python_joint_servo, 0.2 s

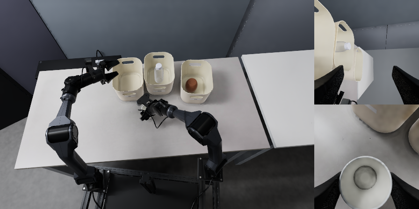R joints 48 110 -66 3 19 -3, 343 1 73, 39 34 -86, 66 -75 0, 73. L joints -6 108 -86 -85 59 19, 476 141 305, 52 -83 -20, -1 -24 97, 82. Camera -144 -29 1062, 46 -2 -89, -9 -100 -2
right.servo_j([0.837, 1.919, -1.157, 0.047, 0.332, -0.048])
right.gripper.move(0.073)
left.servo_j([-0.099, 1.882, -1.504, -1.481, 1.023, 0.330])
left.gripper.move(0.082)

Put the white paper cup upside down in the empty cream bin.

right.gripper.move(0.067)
left.gripper.move(0.081)
